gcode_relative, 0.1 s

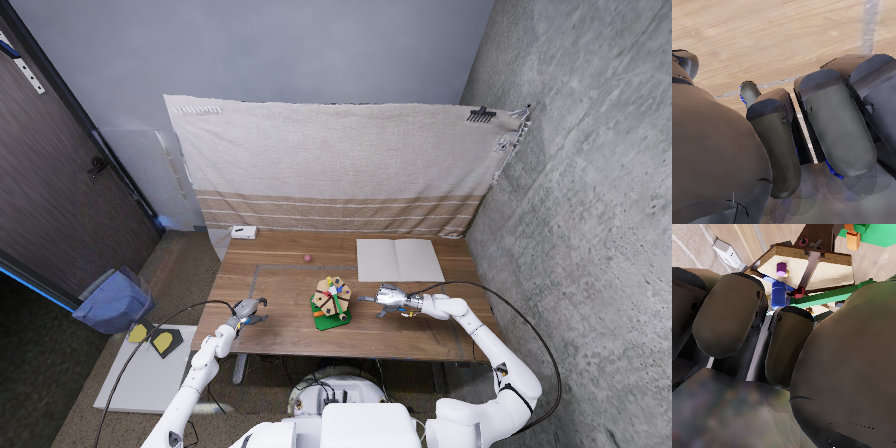R 475 -98 221, 7 53 -84, -54 -69 -48, 92, tips -24 -114 238, -28 -219 239, 4 -138 136, 28 -137 128, 36 -151 114. L 493 368 141, 17 -34 -92, 97 24 9, 37, tips -57 145 222, -54 189 223, -24 140 124, -1 144 121, 16 150 113. Camera -42 73 1317, 67 -2 -74, -2 -100 1

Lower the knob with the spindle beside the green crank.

T1 G91 G1 X4.1 Y-9.0 Z-0.1 A-0.4 B-0.5 C0.6 S93.9
T2 G91 G1 X0.0 Y0.0 Z0.0 A0.0 B0.0 C0.0 S39.5
